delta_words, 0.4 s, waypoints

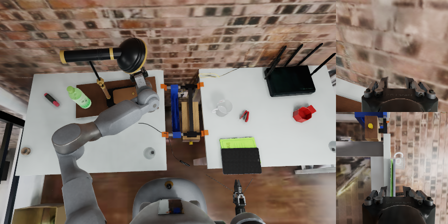R 363 1140 -16, -2 -4 100, 1 -100 -4, 37. L -177 983 583, -30 44 85, 93 -6 36, 41. Camera 1148, 0 95 31, 100 0 0

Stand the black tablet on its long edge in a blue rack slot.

R left 2 up 1 away 52 tipaway 0 close 1 L right 0 tipaway 0 open 1
